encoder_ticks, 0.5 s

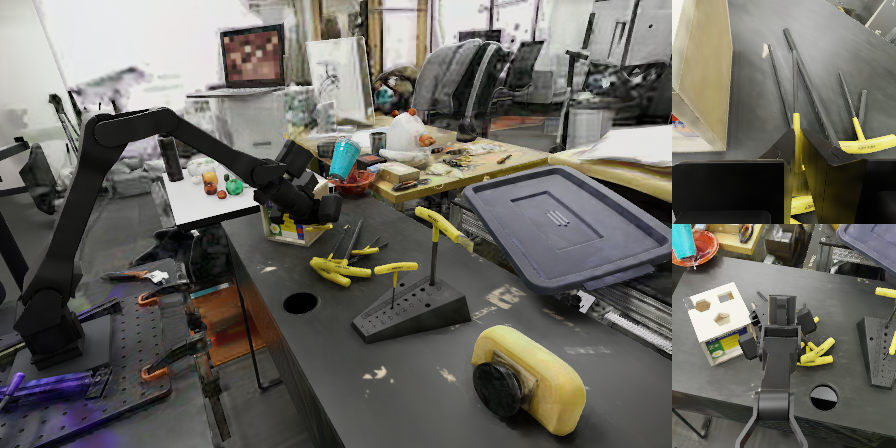R joints 8 124 83 -5 -8 -25, 545 100 85, 65 23 -73, 51 -83 20, 3. Camera 212 -640 464, 41 81 -43, 87 -48 -8
2139,3463,2988,1987,1960,1764,3

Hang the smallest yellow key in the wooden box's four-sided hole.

2168,3337,3062,1803,1993,1437,0
